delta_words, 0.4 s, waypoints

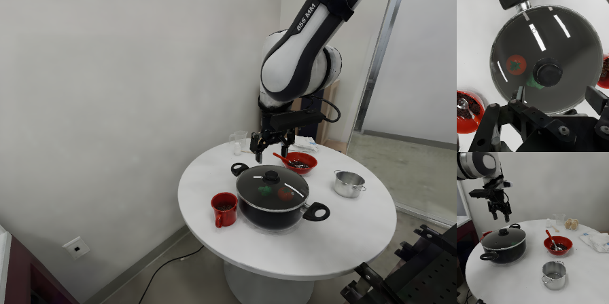R 122 293 481, 0 100 0, -94 0 -34, 84. Camera 501, -3 47 88, 100 7 0

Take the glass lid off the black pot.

R right 1 down 56 near 3 tipaway 0
